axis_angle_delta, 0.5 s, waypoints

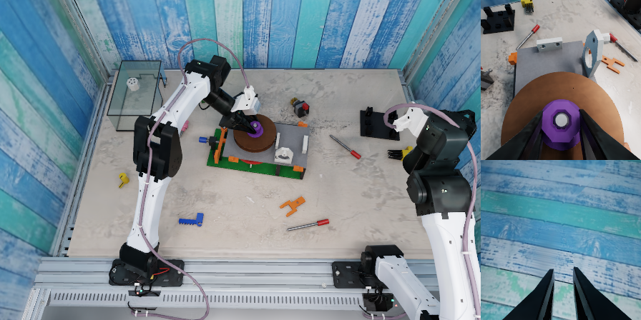R 242 -421 390, 67 -73 -13, 20 1 98, 18. L 391 12 156, -24 -76 -61, -95 30 -1, 32. Camera -177 29 949, 49 2 -87, 2 -100 -2

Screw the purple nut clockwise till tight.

right position: 0.0 0.0 0.0; rotation: 0.50 0.74 -0.45 0.1
left position: 0.1 -0.1 -0.1; rotation: -0.43 0.57 0.70 0.6; gripper: 5.0
